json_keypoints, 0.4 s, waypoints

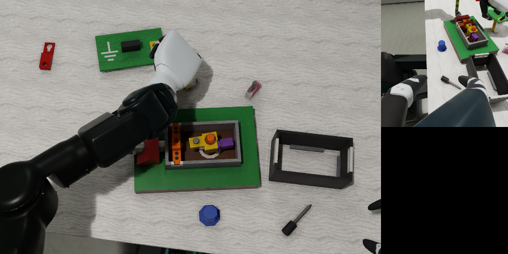R 352 -258 225, 8 79 -61, 99 -11 -1, 46, tips -6 59 202, 1 119 199, -12 80 139, -35 88 135, -57 99 133. L 634 87 69, 18 19 -96, 91 -40 10, 33, tips -16 80 183, -7 166 173, 5 111 123, 28 117 119, 51 127 115. Camera 196 -3 1006, 33 5 -94, 14 -99 0
{"right": {"points": [342.4, -352.3, 298.7, 319.5, -254.3, 225.6, 384.7, -261.5, 224.9], "thumb": [-5.6, 59.2, 201.5], "index": [0.8, 118.8, 198.6], "middle": [-12.1, 80.1, 138.5], "ring": [-34.9, 88.4, 134.6], "little": [-57.3, 99.3, 133.4]}, "left": {"points": [611.8, 64.8, 184.9, 658.0, 76.7, 71.7, 609.9, 97.8, 66.6], "thumb": [-15.5, 79.5, 183.2], "index": [-7.0, 165.5, 173.0], "middle": [4.9, 111.1, 123.3], "ring": [28.0, 117.3, 118.8], "little": [51.3, 127.2, 115.1]}}

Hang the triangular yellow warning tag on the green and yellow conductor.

{"right": {"points": [342.5, -352.2, 298.8, 317.2, -254.0, 225.6, 387.0, -261.8, 224.8], "thumb": [-5.6, 59.8, 201.5], "index": [0.7, 118.2, 198.5]}, "left": {"points": [614.2, 65.9, 166.6, 662.4, 76.9, 53.4, 609.2, 100.1, 48.0], "thumb": [-15.5, 79.8, 183.3]}}
